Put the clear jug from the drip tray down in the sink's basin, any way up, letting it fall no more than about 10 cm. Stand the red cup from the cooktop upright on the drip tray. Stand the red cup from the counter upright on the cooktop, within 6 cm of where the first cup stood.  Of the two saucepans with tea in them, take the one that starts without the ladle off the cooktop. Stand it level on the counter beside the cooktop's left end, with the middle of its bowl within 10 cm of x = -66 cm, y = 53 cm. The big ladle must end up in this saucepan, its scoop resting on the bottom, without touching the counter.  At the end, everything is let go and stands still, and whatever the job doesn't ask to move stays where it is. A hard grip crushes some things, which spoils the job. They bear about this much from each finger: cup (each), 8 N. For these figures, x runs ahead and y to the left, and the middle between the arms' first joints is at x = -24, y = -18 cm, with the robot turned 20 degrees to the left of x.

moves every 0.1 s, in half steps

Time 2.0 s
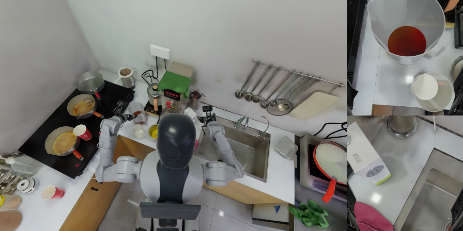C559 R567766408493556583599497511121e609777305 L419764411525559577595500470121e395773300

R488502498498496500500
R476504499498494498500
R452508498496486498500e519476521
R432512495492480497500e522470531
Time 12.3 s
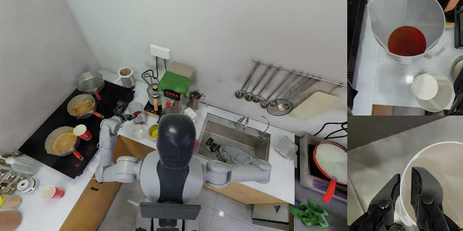C559 R590850373460580545565490575012e633738296 L419764411525559577595500470121e395773300

R498534498e494528503
R498528498e494524501
R498524498
R498520498
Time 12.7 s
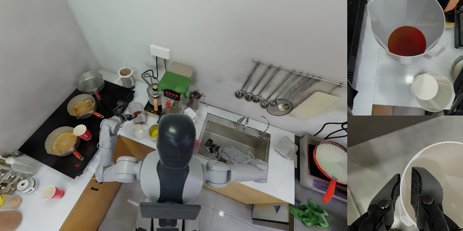C559 R590855373460580545565490575012e632742297 L419764411525559577595500470121e395773300

R500516500
R500516498
R500512498
R498512498
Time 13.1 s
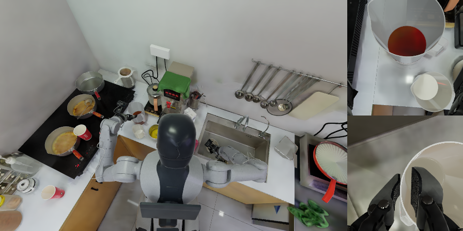C559 R590858373460580545565491575012e631744298 L419764411525559577595500470121e395773300

R500512500
R498508500500502500529
R500504500500502500529
R498502498500500500522
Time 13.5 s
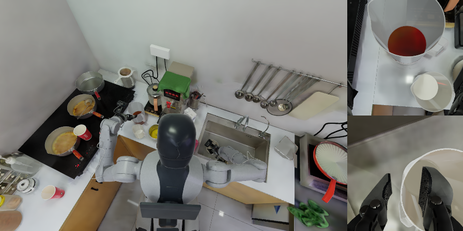C559 R590859373460580546566490575037e631744298 L419764411525559577595500470121e395773300

R498502498500500500506
hold
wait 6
R505474495 L480500497502490500500
R509448489 L462500495504480501500
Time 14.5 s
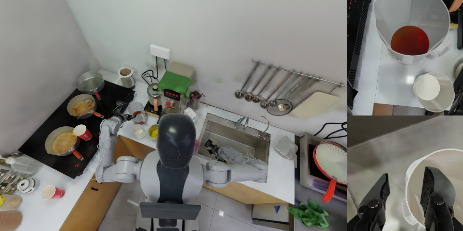C559 R589856371460580545566491575040e632742297 L417764411520559578597500475121e395773298

R519430490 L455502492504476501500e485488462
R521424493 L455502490504474501500e479482459
R519424490 L451504488504476502500
R519426490 L453502488504476501500
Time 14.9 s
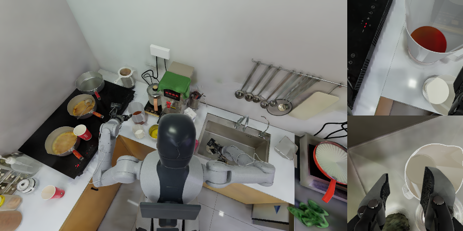C559 R592842368460580545566491575040e634731291 L407764409505556583600501493121e393772292

R519424490 L453502490504474501500
R521424491 L455500490504476501500e493492475
R517452496 L475500493502486500500e486486480
R512480502 L463502489503480504500
